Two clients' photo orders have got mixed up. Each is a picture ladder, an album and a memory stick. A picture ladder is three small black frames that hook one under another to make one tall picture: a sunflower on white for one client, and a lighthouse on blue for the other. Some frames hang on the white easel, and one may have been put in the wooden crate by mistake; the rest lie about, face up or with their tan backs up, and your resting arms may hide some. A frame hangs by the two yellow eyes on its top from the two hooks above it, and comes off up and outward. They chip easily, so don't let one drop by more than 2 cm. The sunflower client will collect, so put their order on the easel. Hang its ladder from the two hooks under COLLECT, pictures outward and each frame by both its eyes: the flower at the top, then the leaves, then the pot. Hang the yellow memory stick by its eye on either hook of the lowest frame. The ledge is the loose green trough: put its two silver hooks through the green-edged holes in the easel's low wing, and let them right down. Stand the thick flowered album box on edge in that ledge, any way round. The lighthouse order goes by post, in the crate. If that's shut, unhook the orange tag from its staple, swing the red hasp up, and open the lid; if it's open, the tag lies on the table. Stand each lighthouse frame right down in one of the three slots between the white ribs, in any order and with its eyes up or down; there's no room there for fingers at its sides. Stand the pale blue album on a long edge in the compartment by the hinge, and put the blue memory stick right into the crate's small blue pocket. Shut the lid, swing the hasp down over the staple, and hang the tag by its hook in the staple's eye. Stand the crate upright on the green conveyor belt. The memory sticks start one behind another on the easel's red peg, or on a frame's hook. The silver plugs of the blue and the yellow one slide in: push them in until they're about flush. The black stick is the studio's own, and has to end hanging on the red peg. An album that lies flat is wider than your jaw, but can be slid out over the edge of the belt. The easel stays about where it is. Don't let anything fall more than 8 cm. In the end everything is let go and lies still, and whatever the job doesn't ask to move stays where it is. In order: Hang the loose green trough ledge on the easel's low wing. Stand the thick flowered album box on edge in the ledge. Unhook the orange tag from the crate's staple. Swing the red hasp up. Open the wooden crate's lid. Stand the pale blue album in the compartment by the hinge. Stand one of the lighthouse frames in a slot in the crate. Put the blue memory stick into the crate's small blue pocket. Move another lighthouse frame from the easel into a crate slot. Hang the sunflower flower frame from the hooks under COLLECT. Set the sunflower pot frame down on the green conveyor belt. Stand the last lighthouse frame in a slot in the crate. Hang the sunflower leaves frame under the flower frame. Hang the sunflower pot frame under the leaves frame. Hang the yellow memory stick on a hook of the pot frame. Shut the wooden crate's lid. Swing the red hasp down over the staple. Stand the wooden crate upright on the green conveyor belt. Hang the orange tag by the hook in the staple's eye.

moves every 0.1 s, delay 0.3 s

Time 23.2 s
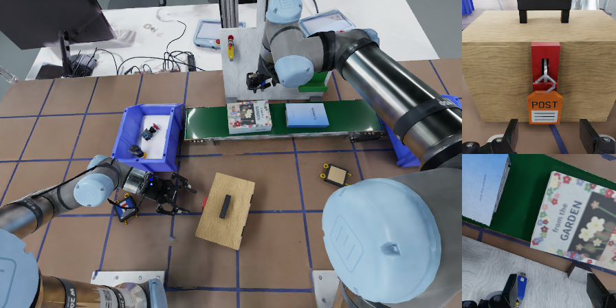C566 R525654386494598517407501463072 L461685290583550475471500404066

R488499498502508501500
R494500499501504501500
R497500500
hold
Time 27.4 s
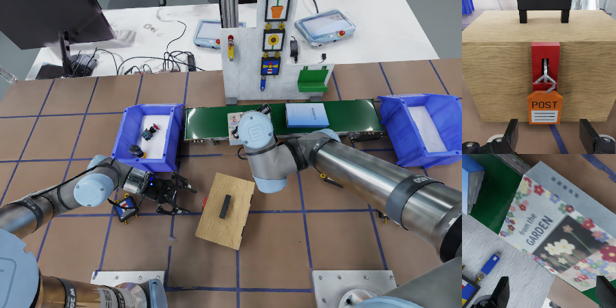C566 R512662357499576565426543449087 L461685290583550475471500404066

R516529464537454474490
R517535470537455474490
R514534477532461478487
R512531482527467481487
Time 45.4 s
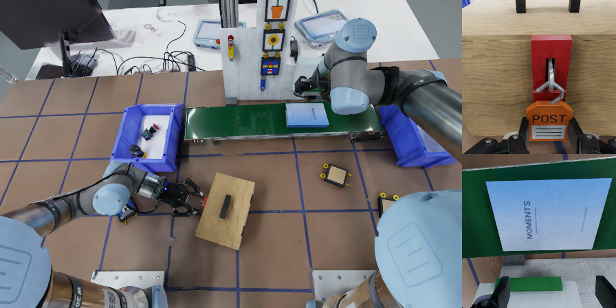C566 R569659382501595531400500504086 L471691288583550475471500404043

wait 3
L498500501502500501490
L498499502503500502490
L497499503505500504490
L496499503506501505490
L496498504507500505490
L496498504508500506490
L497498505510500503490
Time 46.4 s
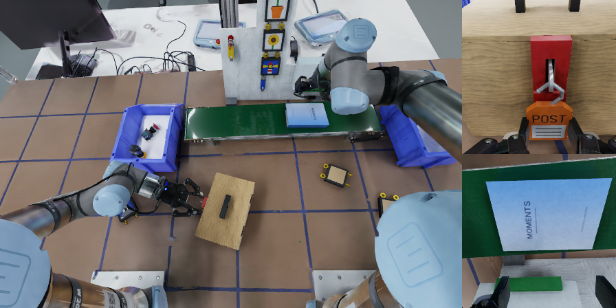C566 R569659382501595531400500504086 L471691288583551476471501404043

L498497505512501501490
L500497506515501498490
L500496507516501497490
L501496507518501496490
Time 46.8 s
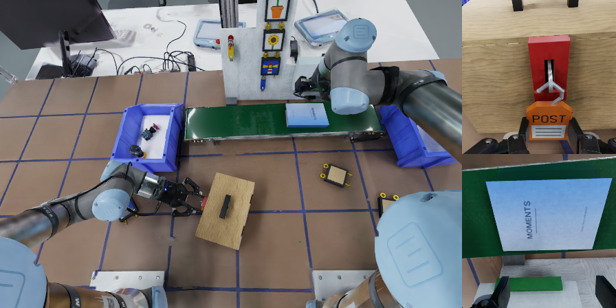C566 R569659382501595531400500504086 L470690289580556479471506405043

L501496508518501495490
L501496508518501495490
L501496508518501495490
L501496507518501495490
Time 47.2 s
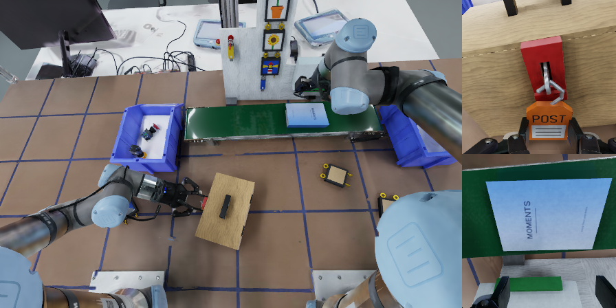C566 R569659382501595531400500504086 L470690290582556486470519406043

L501496507517501495490
L500496504514501496490
L499496501512501497490
L498496498509501498490
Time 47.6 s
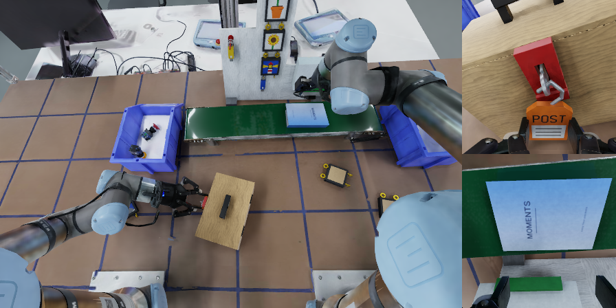C566 R569659382501595531400500504086 L471689292584554492471532410043

L497495495507501498490
L497496494504500499490
L497497493
L496498494
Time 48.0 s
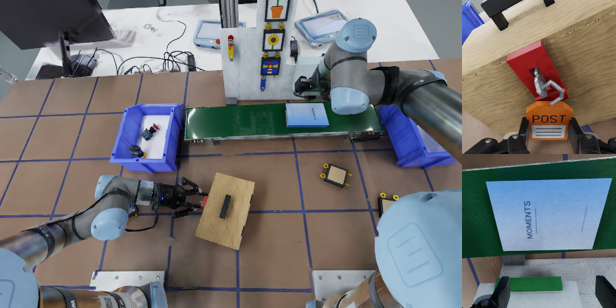C566 R569659382501595531400500504086 L471688292586552498471544415043

L494498495
L487499499
L480500502499500501490
L474500505498500501490
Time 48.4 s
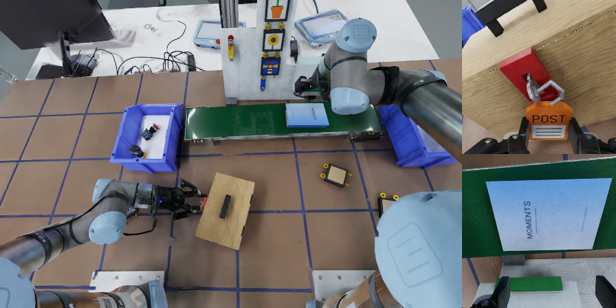C566 R569659382501595531400500504086 L470688290586551499471546416043

L470500507497500501490
L476500506
L482500504
L489500503
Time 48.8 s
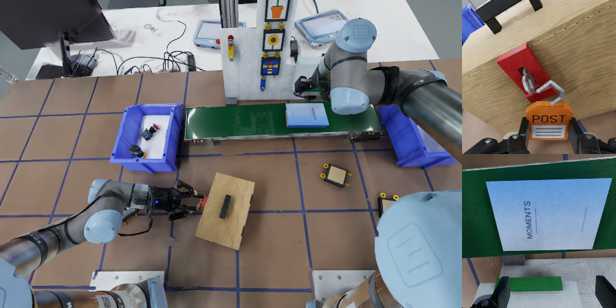C566 R569659382501595531400500504086 L467688290586551498471546416043

L494500502
L497499501
L498499501
hold
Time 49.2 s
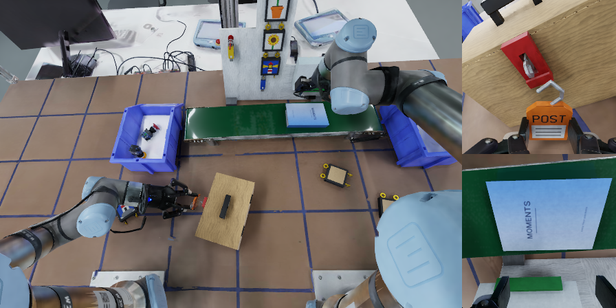C566 R569659382501595531400500504086 L462688291586552498471544415043

hold
hold
hold
hold
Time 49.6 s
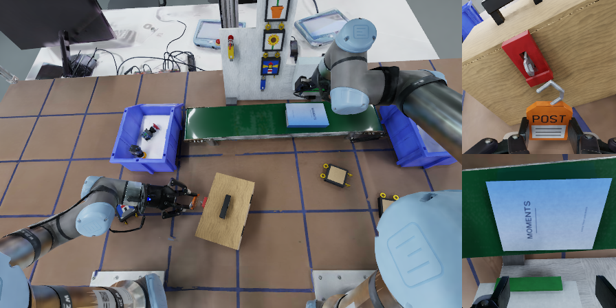C566 R569659382501595531400500504086 L462688292586552497471544415043

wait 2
L498501499498497503490
L495501499497495506490
L489502497493488514490
L483503495489483521490
L476503493485475529490
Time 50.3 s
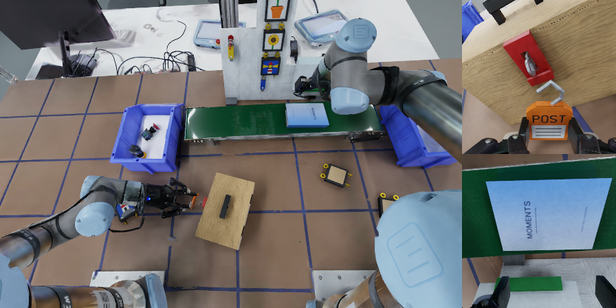C566 R569659382501595531400500504086 L461688292585552498471543415043

L471503492482470535490
L467503491480466539490
L464503491479464542490
L463502491479462543490
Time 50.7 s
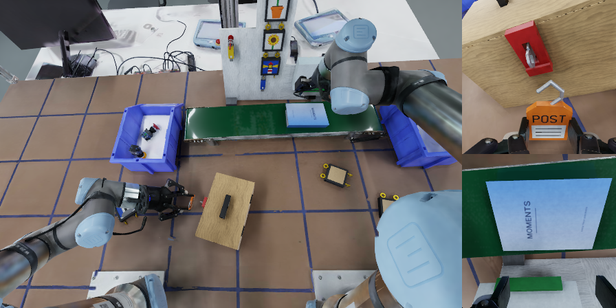C566 R569659382501595531400500504086 L458688291576565503476532408043

L462502491479462543490
L461500492479461544490
L461499492479462544490
L461499491479462544490
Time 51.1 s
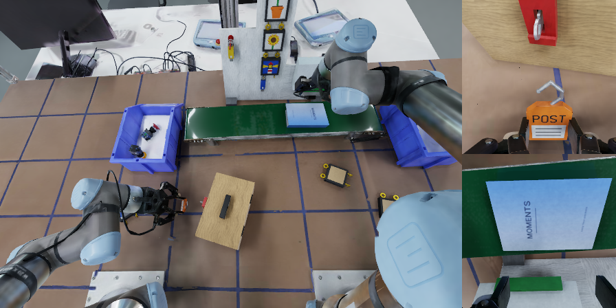C566 R569659382501595531400500504086 L450690288547588506496509401043

L462499490479462545490
L463499489479463545490
L463499489479464545490
L467500490481467541490
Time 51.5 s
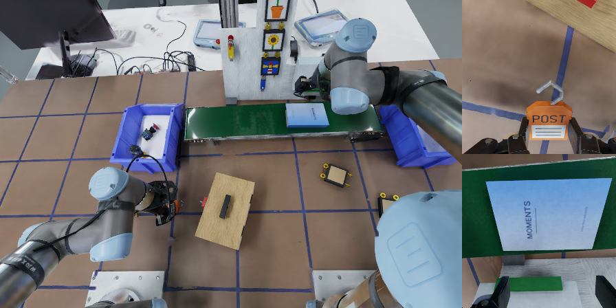C566 R569659382501595531400500504086 L440690286512599498527495404043

L470501491482471537490
L477513493487478528490
L483526495490484520490
L490532497494490513490
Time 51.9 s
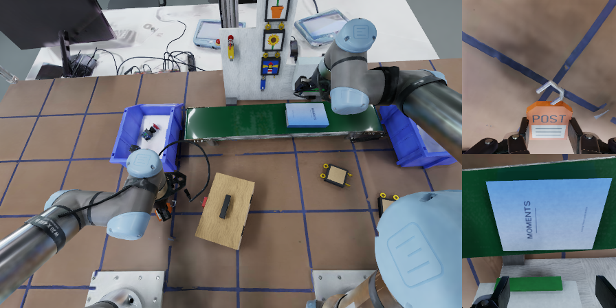C566 R569659382501595531400500504086 L432690283479595479557495418043

L494536498496494507490
L497531499498497504490
L499526499
L499518498
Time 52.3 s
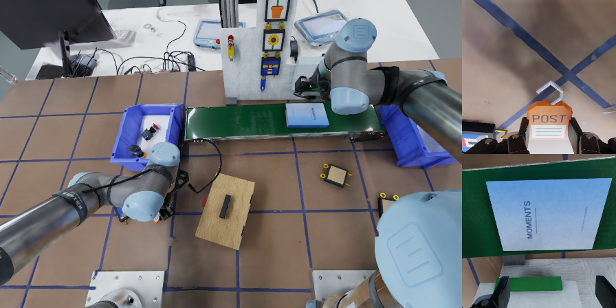C566 R569659382501595531400500504086 L427695282465588466569500428043

L500512498
L500507499
L500504499
L500502499
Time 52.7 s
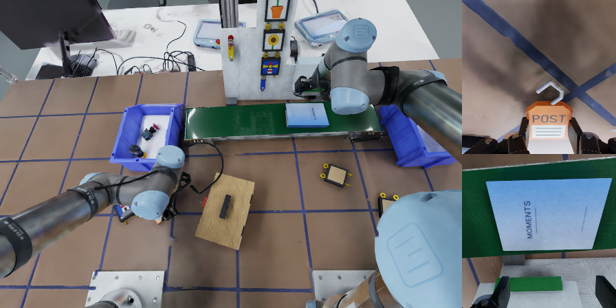C566 R569659382501595531400500504086 L427701282464586465571501429043

hold
hold
hold
hold
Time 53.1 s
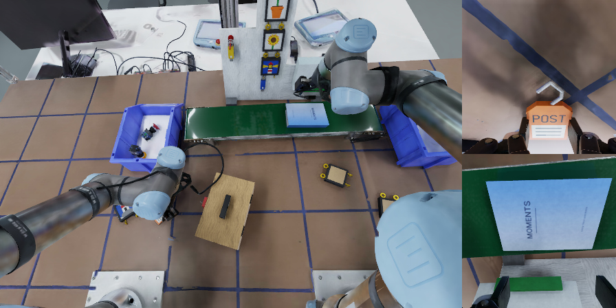C566 R569659382501595531400500504086 L427702282464586465571501429043

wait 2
L500500500500500500517
L500500500500500500517
L500500500500500500517
L500500500500500500517
L501492502500500500508
L502485503
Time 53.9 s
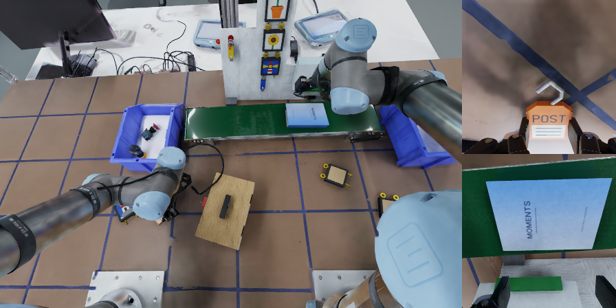C566 R569659382501595531400500504086 L427702282463586465571501429048

L506471506501502497500
L510459509502503494500
L515460510504508484500
L519465510506512476500
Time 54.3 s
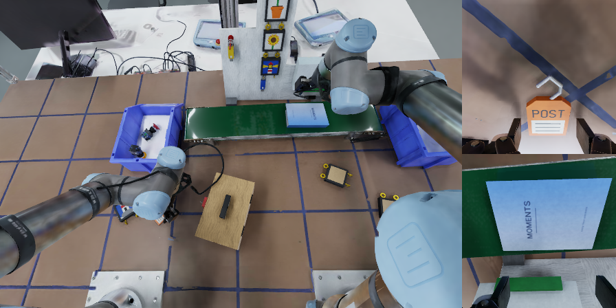C566 R569659382501595531400500504086 L427701282463586464571501429060

L524471511509518465500
L528475510512522458500
L531476512514525452500
L533476512515527449500
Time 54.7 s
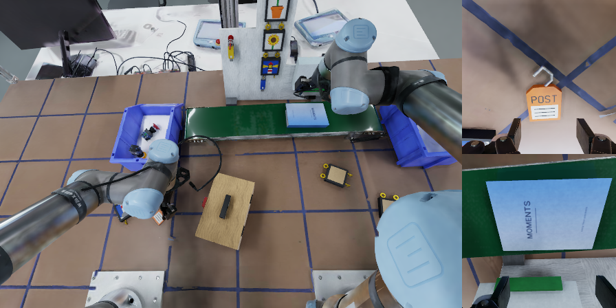C566 R569659382501595531400500504086 L430692284471590468566495425060

L534476513516528447494
L534475513516529446494
L534475513517529446493
L533474513517528446490
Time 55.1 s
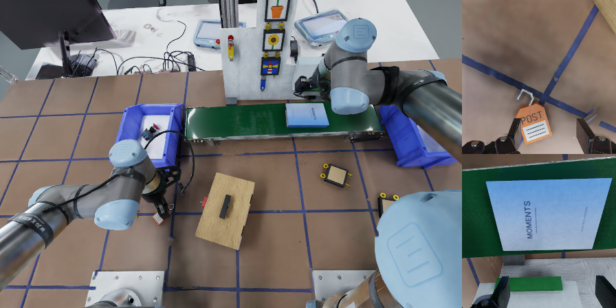C566 R569659382501595531400500504086 L437687286503598479546480413060

L533473513517528445500
L533473512516527445500
L530474512515525448500
L528475512514523451500
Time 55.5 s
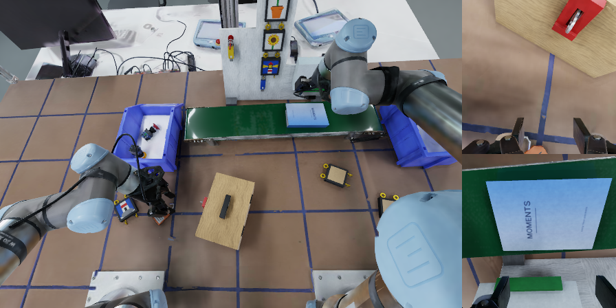C566 R569659382501595531400500504086 L444682288537591484517476404054

L530484508512518461500
L533493504509514469500
L533502500506509480500
L532508497504506488500
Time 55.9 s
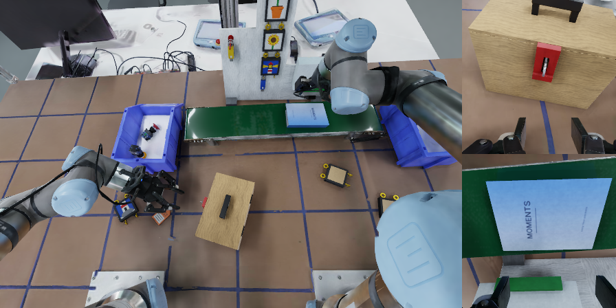C566 R569659382501595531400500504086 L453676290573565479482488402050

L523508497502503493500
L515506497501501497500
L509504498
L504502499
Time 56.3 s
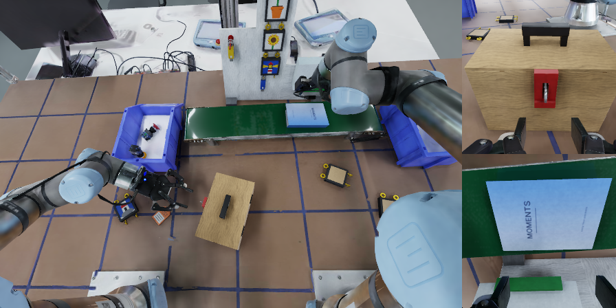C566 R569659382501595531400500504086 L461675290582551475472499404050

L502501500
hold
hold
hold
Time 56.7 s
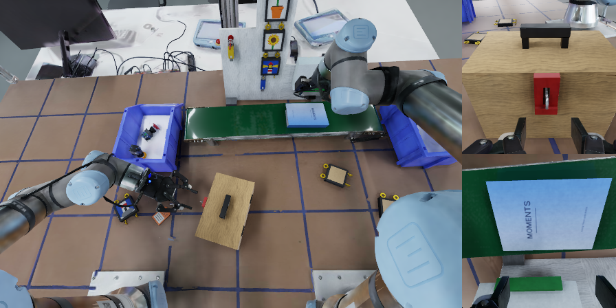C566 R569659382501595531400500504086 L464676290583549475471500404050

L506503499
L511506497
L518511495
L524514493501500501500
L523514493
L522513494
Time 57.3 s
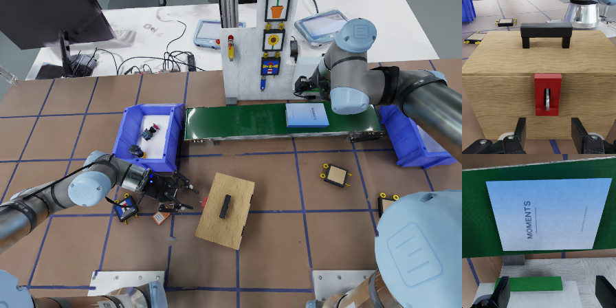C566 R569659382501595531400500504086 L465677290583549475471500404050

L517510495
L513508496
L508505497
L505503498
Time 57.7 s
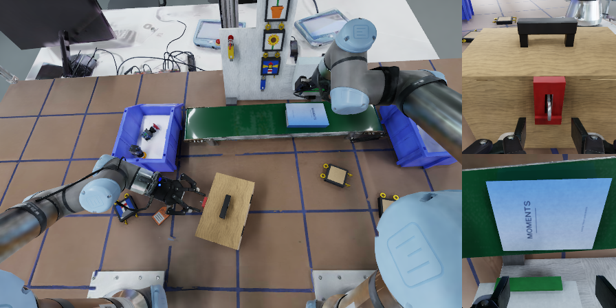C566 R569659382501595531400500504086 L470680288583550475472500404050

L503501499500501500468
L502501500500501500468
L501500500500500500468
hold
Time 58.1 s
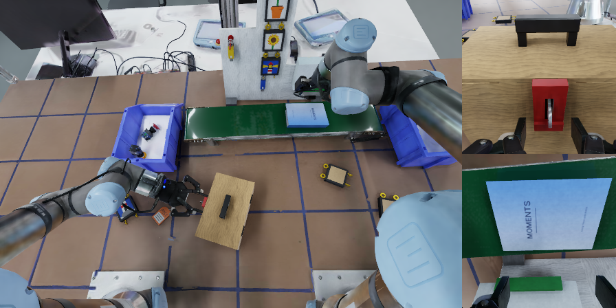C566 R569659382501595531400500504086 L473682287583550476471500404050

L500500501500500500483
L499500500500500500488
L500500500500500500488
L500500500500500500488
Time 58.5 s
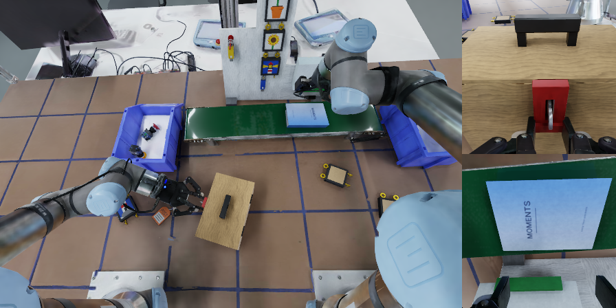C566 R569659382501595531400500504086 L473682287583550475471500404031

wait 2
L498500501501500503490
L496499501502500507490
L494499502503500511490
L493499502504500514490
L493498501504500516490
L493498501505500517490
L492498502505500519490
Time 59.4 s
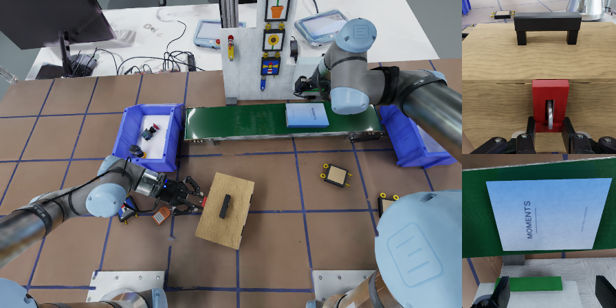C566 R569659382501595531400500504086 L472682287580554476471500404031

L491497502506500521490
L490496502507500524490
L489495502508500526490
L488494502508500528490
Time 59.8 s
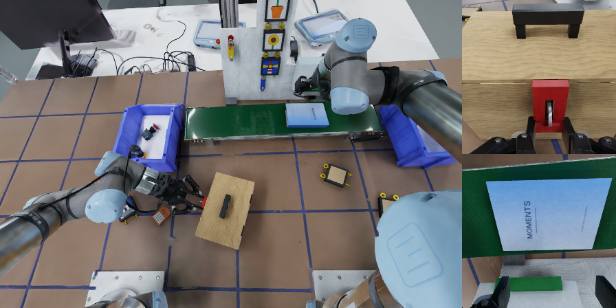C566 R569659382501595531400500504086 L471681288572566478471500404031

L488492503509500529490
L488491504509500530490
L488490504509499531490
L489489504509499531490
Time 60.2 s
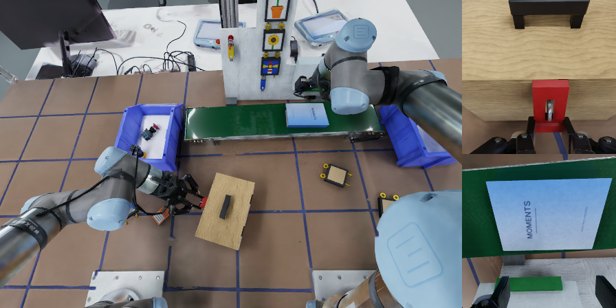C566 R569659382501595531400500504086 L468680288557581482471500404031

L490487504509499531490
L490483503510500531490
L491480503510500531490
L493473503510500531490
